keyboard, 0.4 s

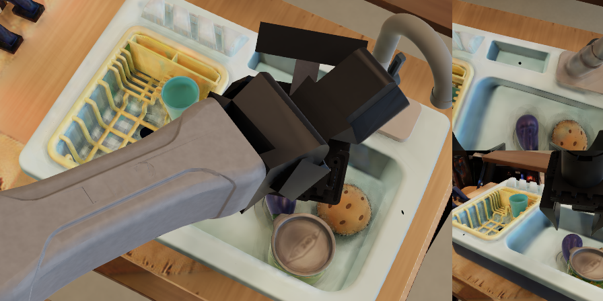R 59 693 266, 9 87 49, 98 1 -20, 56. Camera 791, 0 92 39, 100 0 0

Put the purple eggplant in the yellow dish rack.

> d3 f22 w5 q2 x1
